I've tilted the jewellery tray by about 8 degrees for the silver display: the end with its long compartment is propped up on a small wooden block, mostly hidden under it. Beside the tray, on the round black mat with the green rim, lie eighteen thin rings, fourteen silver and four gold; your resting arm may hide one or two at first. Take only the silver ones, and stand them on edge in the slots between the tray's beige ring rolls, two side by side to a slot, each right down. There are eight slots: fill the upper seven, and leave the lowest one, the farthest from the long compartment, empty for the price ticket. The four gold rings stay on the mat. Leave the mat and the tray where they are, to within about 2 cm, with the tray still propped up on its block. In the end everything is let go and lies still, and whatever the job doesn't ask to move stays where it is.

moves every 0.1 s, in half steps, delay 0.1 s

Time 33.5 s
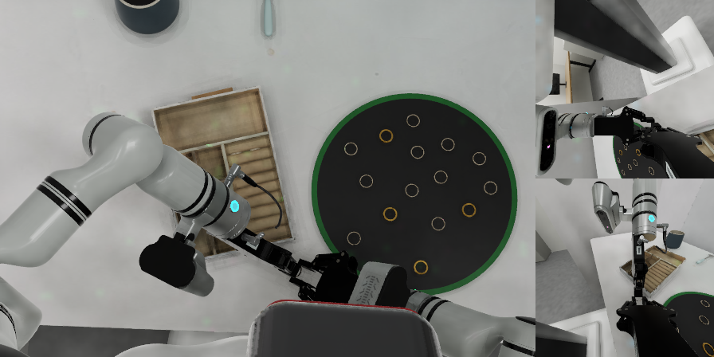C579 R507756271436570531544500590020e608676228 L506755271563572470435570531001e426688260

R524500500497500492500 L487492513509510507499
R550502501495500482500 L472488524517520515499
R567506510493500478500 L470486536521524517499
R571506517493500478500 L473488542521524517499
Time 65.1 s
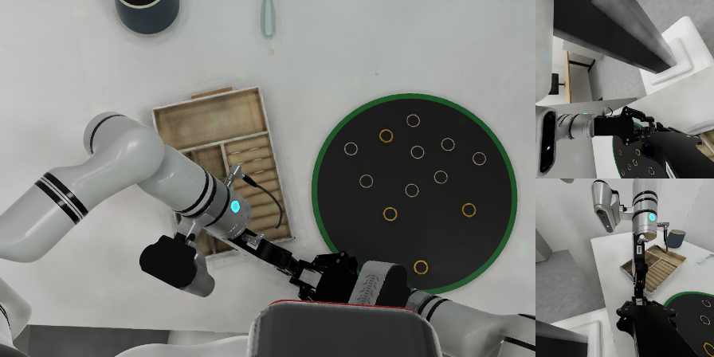C579 R507756271435570530543501590018e607677227 L506755271562572470435569531011e424687261

L502502500500500498489
hold
hold
hold
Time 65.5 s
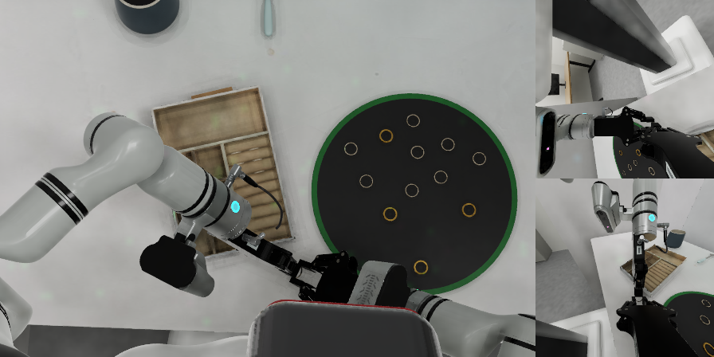C579 R507756271436570530543501590018e607677227 L507755271563572470435569532001e424687261

hold
R500498500502500502514
R500498500502500502506 L500498500
R524500504497500490500 L487492511509510507499
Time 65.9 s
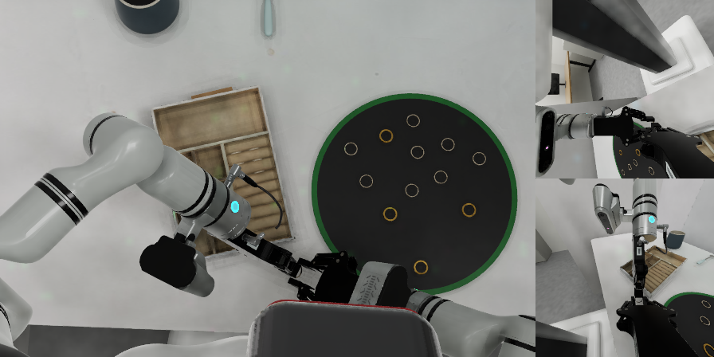C579 R507756271435569531543500590024e608677227 L507755271563572470435570531001e424686261

R551506509495500480500 L471488522517520515499
R560504524495500478500 L468488532521524517499
R560506532493500478500 L470490534521524517499
R557504540493500478500 L472490538521524517499
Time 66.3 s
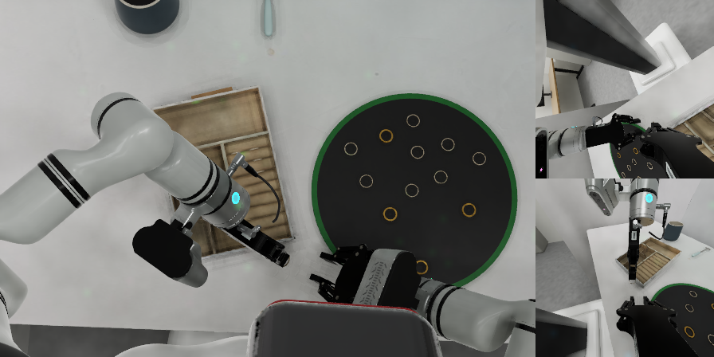C579 R516757274444578528543499590024e610674233 L502753276552580471434559546001e424683267

R557504540493500478500 L475488540521524517499
R555504540495500478500 L477490540521524517499
R555504542495500478500 L479490540521524517499
R553504543493502480500e495452580 L481492541521524517499
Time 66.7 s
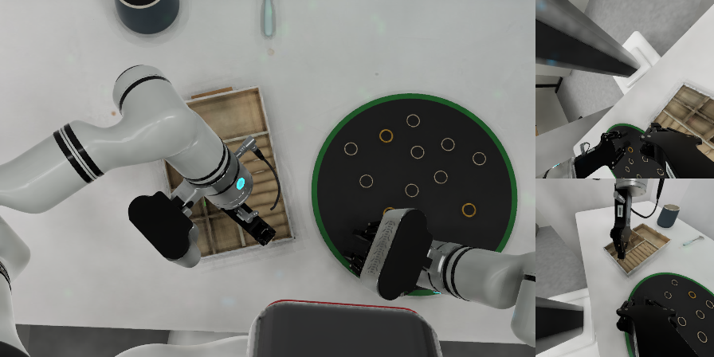C579 R527758281457587523543497590024e612667246 L497752283538589476438544565001e427678276

R553506547491502479500e491448581 L481492543521524517499
R553508549493500478500 L481494545523526516499
R549508547491500481500 L481494545523526516499
R545508539491500481500 L483496543521524517499
